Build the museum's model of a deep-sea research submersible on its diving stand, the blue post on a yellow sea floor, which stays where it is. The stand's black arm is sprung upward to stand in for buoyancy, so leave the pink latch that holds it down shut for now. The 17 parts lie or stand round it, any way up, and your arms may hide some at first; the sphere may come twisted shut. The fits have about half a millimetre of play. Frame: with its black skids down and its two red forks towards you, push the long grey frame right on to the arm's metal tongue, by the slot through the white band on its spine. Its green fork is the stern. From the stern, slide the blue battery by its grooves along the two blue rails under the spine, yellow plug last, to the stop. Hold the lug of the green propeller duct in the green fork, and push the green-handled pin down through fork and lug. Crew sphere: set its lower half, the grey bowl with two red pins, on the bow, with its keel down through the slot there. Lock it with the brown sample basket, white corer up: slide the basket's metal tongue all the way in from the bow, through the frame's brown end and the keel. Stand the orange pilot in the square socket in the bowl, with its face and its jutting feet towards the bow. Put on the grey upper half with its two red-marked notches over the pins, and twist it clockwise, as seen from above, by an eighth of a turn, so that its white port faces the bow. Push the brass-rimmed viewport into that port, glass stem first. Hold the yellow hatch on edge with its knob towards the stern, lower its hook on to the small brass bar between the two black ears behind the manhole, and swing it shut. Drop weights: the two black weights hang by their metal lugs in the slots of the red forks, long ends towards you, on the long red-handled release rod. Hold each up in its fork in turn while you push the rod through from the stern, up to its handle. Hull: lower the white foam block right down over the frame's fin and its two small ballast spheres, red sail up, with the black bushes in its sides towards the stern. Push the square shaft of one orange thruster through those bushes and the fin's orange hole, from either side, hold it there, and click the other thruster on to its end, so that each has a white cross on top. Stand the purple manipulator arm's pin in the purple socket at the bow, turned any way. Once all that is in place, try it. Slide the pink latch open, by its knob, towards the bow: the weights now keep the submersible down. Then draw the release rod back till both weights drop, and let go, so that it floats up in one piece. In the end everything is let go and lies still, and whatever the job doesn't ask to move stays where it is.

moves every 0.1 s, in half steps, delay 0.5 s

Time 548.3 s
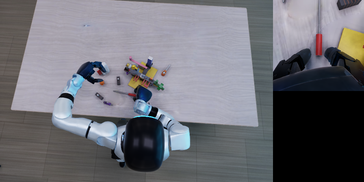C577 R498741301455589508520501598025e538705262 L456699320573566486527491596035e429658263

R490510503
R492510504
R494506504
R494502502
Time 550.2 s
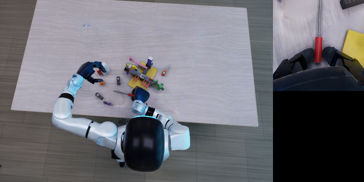C577 R496746302455589508520501598013e535705262 L456699320573566486527491596035e429658263

R500466498
R514448497506502500490
R530442496514504497490
R556456493523508491490
R572470490531510488490
R556482495527506490490
R552480495529504490490
R558478495533506490490
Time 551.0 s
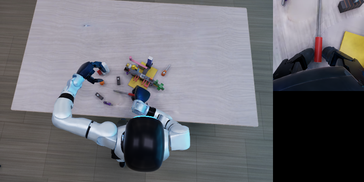C577 R498739301456589511521498598013e537706260 L456699320573566486527491596035e429658263

R552484493528506492490
R550482493530506492490e533504454
R558482493534508492490e539500446
R554482495527506490490
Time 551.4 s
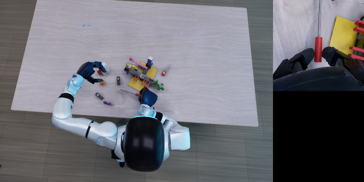C577 R508735300462589526524482595013e544708255 L456699320573566486527491596035e429658263

R554478499529506490490
R560480495533506490490
R552486493528506492490
R552482493530506492490e525488448
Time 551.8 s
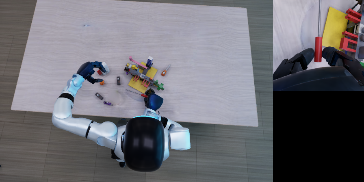C577 R519734297470585543527465590013e551708249 L456699320573566486527491596035e429658263

R562482492533508490490e523486441
R558484497529508488490
R552482501527504490490
R550484497525506491490
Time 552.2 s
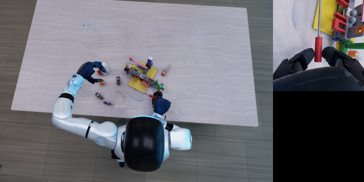C577 R530732296477579557526449582013e558707241 L456699320573566486527491596035e429658263

R554488493523506489490e512486463
R540492494520504493490e498492464
R534490498518504493490
R528494498514502493490
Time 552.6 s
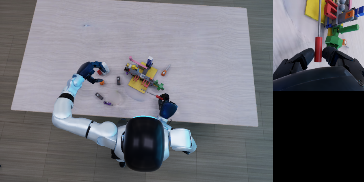C577 R538729295482569570528436571013e562704233 L456699320573566486527491596035e429658263

R526494497512504493490
R526496495510502493490e495496478
R524498493508502494490e491496475
R522498495508502494490
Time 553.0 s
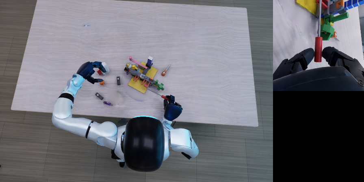C577 R545728294487561578527427562013e563703229 L456699320573566486527491596035e429658263

R522496497508502494490
R518498495506502496490
R512500495e491498484
R510502495e491498484
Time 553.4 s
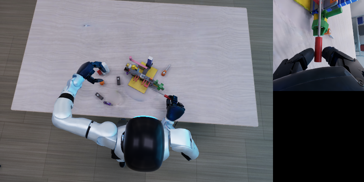C577 R548727294490556582526422557013e563702227 L456699320573566486527491596035e429658263

R506502496
R506502498
R504504496
R504504496
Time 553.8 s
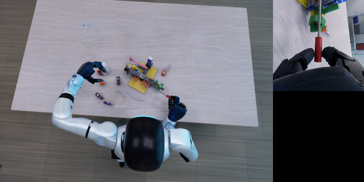C577 R551726294491552585526419553013e562702225 L456699320573566486527491596035e429658263

R504504496
R504504496
R504504496
R504502496
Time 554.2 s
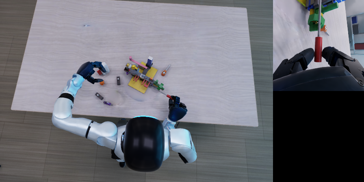C577 R551726294492553585525419553013e561702224 L456699320573566486527491596035e429658263

R504504494
R502502496
R502502496
R502502496
R504502496
R504502496
R504502498
R502502498
R502502496
R502502496
R502502496
R502502496
R502502496
R502502496
R502502496
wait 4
R502482500
R502466500
R500474502488500507490
R498492504479500513490e493494482
R498516502469500518490e491498486
R502528504467502520490
